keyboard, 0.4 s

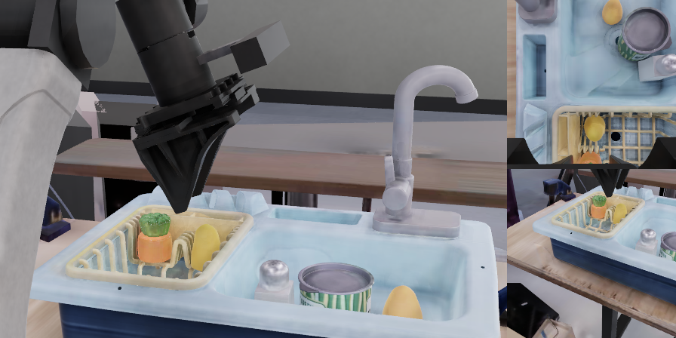R -68 231 721, 37 93 -3, -26 7 -96, 41. Camera 356, 0 28 96, 100 0 0

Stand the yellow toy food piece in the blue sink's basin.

> d14 f20 s3 k4 j1 x1
